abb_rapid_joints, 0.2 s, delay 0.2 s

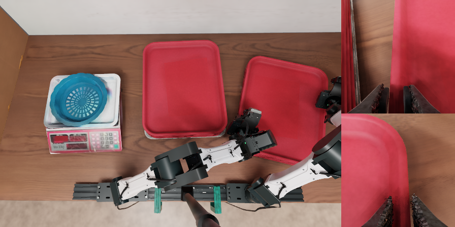R joints -46 117 68 6 -18 -27, 398 -588 73, 70 -29 -65, -26 -95 15, 15. L joints -72 134 95 -16 -47 -36, 294 -219 72, 83 -12 -55, -25 -95 -16, 13. Camera 32 45 916, 31 2 -95, 1 -100 -2
T_ROB_R: MoveAbsJ [-45.5,117.5,68.4,6.2,-17.9,-26.7], vmax, fine, tool0;
T_ROB_R: g_MoveTo 14.5;
T_ROB_L: MoveAbsJ [-72.4,134.1,94.8,-16.0,-47.5,-35.9], vmax, fine, tool0;
T_ROB_L: g_MoveTo 13.2;

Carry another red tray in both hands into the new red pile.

T_ROB_R: MoveAbsJ [-45.5,117.5,68.3,6.2,-18.0,-26.9], vmax, fine, tool0;
T_ROB_R: g_MoveTo 0.0;
T_ROB_L: MoveAbsJ [-73.0,135.0,95.3,-16.0,-49.6,-35.7], vmax, fine, tool0;
T_ROB_L: g_MoveTo 0.0;
